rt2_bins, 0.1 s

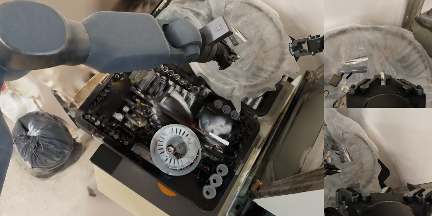R 674 -265 231, 54 -8 -84, 43 -83 36, 103. L 689 -138 39, 46 -59 -66, -79 -62 0, 9. Camera 143 51 870, 36 -4 -93, 29 -95 15

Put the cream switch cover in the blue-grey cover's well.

0 128 128 128 128 128 128 0 127 128 131 128 128 128 255
